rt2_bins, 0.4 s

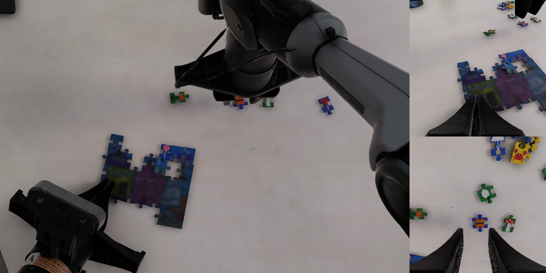R 335 -100 37, 1 1 -100, 10 -100 -1, 26. L 214 64 12, 78 -38 -50, -44 -90 -1, 1. Camera 19 -10 831, 31 -6 -95, -1 -100 6

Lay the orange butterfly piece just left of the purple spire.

0 128 128 123 127 128 135 187 128 128 128 128 128 128 252
